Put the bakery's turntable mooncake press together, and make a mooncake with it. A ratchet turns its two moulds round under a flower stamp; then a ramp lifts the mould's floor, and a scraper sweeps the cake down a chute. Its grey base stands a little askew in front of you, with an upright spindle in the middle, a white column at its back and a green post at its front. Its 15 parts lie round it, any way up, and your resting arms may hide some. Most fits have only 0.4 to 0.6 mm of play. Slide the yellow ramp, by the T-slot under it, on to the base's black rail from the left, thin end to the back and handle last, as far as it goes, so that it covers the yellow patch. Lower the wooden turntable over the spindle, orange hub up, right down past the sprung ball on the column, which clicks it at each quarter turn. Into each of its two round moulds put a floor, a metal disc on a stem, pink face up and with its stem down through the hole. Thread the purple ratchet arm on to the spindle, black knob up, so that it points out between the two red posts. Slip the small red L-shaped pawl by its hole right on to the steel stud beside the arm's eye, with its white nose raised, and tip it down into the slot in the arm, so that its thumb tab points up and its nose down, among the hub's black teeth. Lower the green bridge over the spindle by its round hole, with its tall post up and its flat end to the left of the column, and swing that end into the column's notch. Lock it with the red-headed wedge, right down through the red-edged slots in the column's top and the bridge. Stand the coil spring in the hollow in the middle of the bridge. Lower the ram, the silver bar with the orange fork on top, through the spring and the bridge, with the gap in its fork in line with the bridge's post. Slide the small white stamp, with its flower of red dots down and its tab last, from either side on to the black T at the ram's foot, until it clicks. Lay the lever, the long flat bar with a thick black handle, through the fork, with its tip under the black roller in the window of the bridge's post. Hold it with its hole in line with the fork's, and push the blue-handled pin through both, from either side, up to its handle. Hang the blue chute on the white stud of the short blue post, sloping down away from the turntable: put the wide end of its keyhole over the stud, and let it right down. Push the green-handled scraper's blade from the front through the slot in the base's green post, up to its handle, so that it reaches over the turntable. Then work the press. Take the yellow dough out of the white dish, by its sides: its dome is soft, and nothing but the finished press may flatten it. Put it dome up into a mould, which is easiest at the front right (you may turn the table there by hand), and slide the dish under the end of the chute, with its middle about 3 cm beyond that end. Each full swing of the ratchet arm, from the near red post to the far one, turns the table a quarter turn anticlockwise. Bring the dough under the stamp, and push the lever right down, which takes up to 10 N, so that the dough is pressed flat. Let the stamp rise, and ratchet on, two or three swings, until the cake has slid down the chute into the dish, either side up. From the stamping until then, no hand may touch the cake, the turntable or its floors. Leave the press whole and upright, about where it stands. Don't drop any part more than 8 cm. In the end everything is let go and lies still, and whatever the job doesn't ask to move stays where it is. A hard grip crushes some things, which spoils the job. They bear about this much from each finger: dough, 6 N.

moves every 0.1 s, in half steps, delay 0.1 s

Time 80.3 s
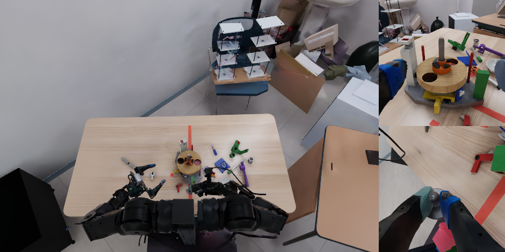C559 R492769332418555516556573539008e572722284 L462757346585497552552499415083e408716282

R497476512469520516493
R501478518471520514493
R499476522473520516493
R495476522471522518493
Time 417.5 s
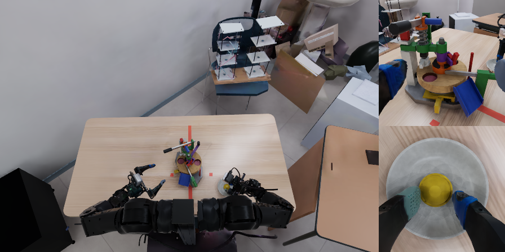C559 R541801340461589524553501585034e577716288 L462757345585497553553499415083e406713285

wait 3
R500500500500500500506
R500500500500500500506
hold
hold
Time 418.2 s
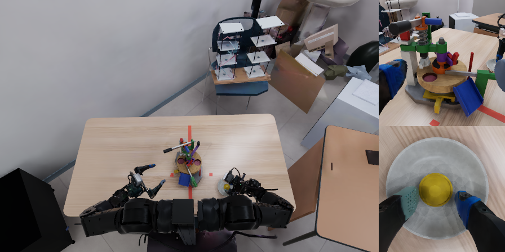C559 R541801340461589524553501585039e577716288 L462757345585497553553499415083e406713285

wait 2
R500500500500500500493
R500500500500500500493
R500500500500500500495
hold
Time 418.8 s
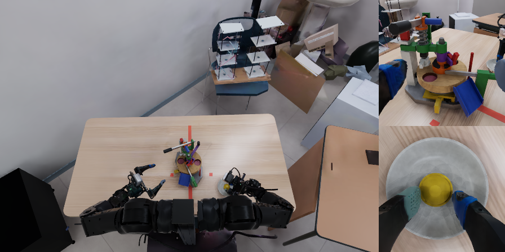C559 R541801340461589524553501585034e577715288 L462757345585497553553499415083e406713285

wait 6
R500486500
R500470500
R502462500
R508462498
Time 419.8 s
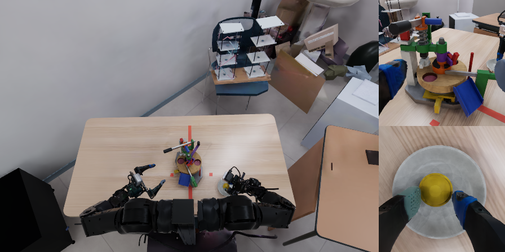C559 R540798340460588524553502585034e578714288 L462757345585497553553499415083e406713285

R508478496
R508492496
R506500496
R504500498
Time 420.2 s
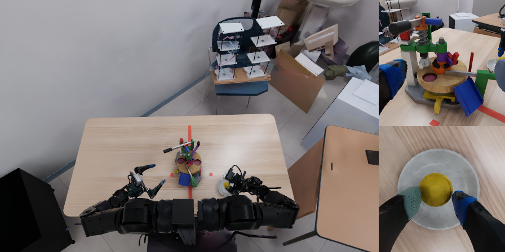C559 R540794340460589524553501585034e580711288 L462757345585497553553499415083e406713285

R504502498
R504500498
R504500498
hold
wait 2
